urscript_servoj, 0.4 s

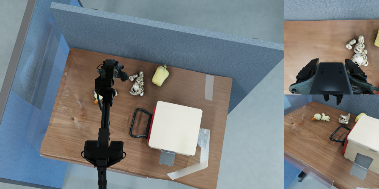R joints 14 42 -31 -3 65 12, 468 103 91, 20 2 -98, 4 -100 -1, 52. Camera 100 -92 1372, 25 7 -97, 26 -97 0
servoj([0.2406, 0.7383, -0.5423, -0.0497, 1.1358, 0.2046])
rq_move(0)

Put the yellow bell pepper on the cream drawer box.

servoj([-0.0177, 0.8005, -0.6205, -0.0162, 1.0844, 0.1947])
